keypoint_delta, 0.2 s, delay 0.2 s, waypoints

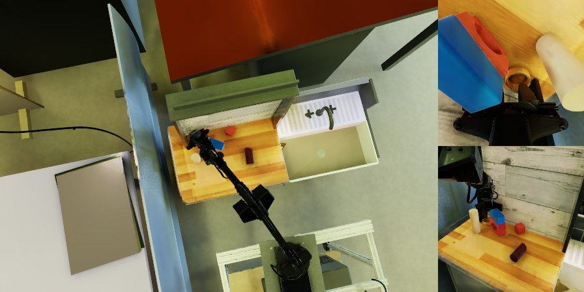R -78 1181 205, -21 95 23, -73 0 -68, 23. Camera 1220, 0 99 15, 100 0 0

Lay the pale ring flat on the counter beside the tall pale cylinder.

R501507502497499497503499504
